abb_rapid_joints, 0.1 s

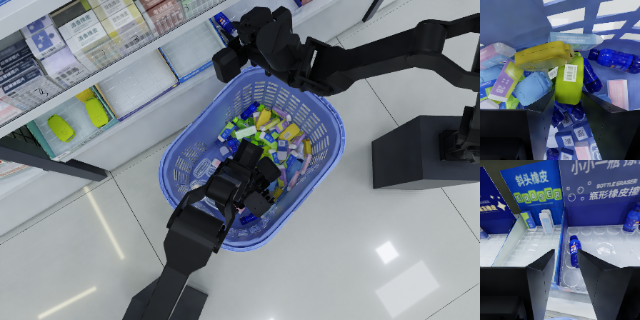R joints -17 119 59 35 24 21, 448 -95 362, 89 21 -40, 16 -97 -16, 28. L joints -3 157 76 -2 18 113, 156 16 56, -21 -26 -94, -15 96 -23, 31. Camera 121 85 1058, 13 -8 -99, -53 -85 0
T_ROB_R: MoveAbsJ [-16.9,119.5,58.7,34.9,23.9,21.1], vmax, fine, tool0;
T_ROB_R: g_MoveTo 28.2;
T_ROB_L: MoveAbsJ [-2.7,157.0,76.0,-2.0,18.3,112.9], vmax, fine, tool0;
T_ROB_L: g_MoveTo 31.2;

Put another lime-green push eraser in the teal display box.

T_ROB_R: MoveAbsJ [-17.2,106.4,53.8,17.8,21.0,22.4], vmax, fine, tool0;
T_ROB_R: g_MoveTo 28.5;
T_ROB_L: MoveAbsJ [-2.0,157.2,76.7,-2.8,18.3,113.6], vmax, fine, tool0;
T_ROB_L: g_MoveTo 25.8;
